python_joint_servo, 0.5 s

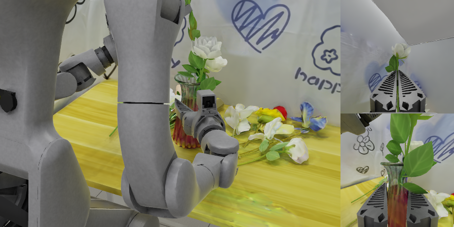R joints -96 -10 2 -96 7 15 35, 497 -97 142, 81 57 -9, 58 -82 0, 74. L joints 85 6 17 -108 -24 -13 -33, 507 -75 409, 64 -65 41, -76 -61 21, 2. Camera -601 -542 744, 80 37 -48, 42 -91 0
right.servo_j([-1.680, -0.175, 0.033, -1.684, 0.128, 0.266, 0.610])
right.gripper.move(0.074)
left.servo_j([1.485, 0.111, 0.305, -1.882, -0.425, -0.224, -0.567])
left.gripper.move(0.002)

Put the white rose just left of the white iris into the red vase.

right.gripper.move(0.069)
left.servo_j([1.462, 0.068, 0.283, -1.669, -0.522, -0.307, -0.659])
left.gripper.move(0.000)
